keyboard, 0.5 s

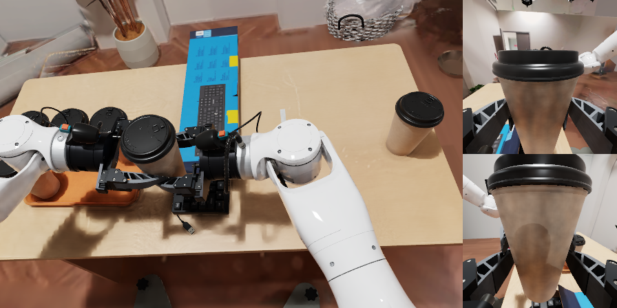R -196 505 299, -99 14 8, 8 0 100, 73. L -180 475 298, 99 14 -7, -7 0 -100, 75. Camera 703, -11 84 52, 99 13 0

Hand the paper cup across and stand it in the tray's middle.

R> d43 r2 s3 z10 L> q5 x10
